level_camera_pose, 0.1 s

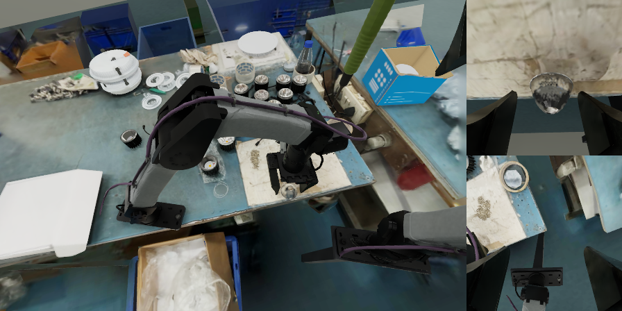R 408 242 304, 9 86 50, 98 0 -18, 87. L 120 547 201, -4 100 -1, 100 4 5, 71. Camera 571, -7 86 51, 100 8 0
R602560326509586550598500482087 L530637300496600499600504505071

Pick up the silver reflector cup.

L531639302499600500600501505064
